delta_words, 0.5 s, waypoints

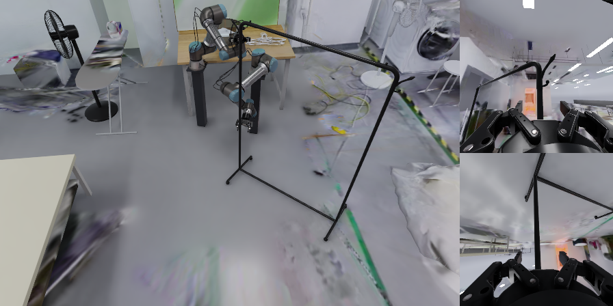R 92 1862 2035, -23 34 -91, 97 -2 -25, 88. L 60 1027 2040, 2 -34 -94, -100 2 -3, 87. Camera 1600, -1 72 69, 100 1 0

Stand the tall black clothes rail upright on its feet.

R up 1 away 1 tipaway 0 close 1 L left 1 down 4 away 10 tipaway 0 close 1
